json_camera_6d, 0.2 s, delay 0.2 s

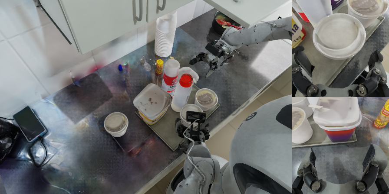R 260 -135 970, -74 67 2, -60 -69 41, 108. L 197 112 828, 8 -50 86, 100 8 -4, 120. Camera 820, 1 -52 -85
{"right": {"position": [0.260, -0.135, 0.970], "rotation": [-0.288, -0.289, -0.913, -0.602, -0.687, 0.407], "gripper": 0.108}, "left": {"position": [0.197, 0.112, 0.828], "rotation": [0.049, -0.860, -0.508, 0.996, 0.082, -0.043], "gripper": 0.120}}

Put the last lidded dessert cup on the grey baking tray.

{"right": {"position": [0.260, -0.135, 0.970], "rotation": [-0.288, -0.289, -0.913, -0.602, -0.687, 0.407], "gripper": 0.108}, "left": {"position": [0.111, 0.153, 0.794], "rotation": [0.036, -0.861, -0.508, 0.998, 0.058, -0.029], "gripper": 0.120}}
